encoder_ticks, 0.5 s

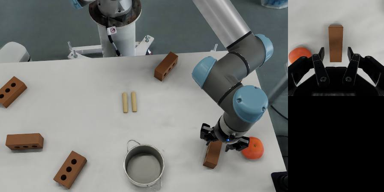R joints 152 -132 -69 -69 90 58, 473 596 84, 1 0 -100, 6 -100 0, 59. Camera 842 485 973, -43 -17 -88, -40 92 2
3775,551,1261,1265,3070,2713,59

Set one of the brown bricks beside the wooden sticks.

3775,539,1251,1286,3069,2713,59
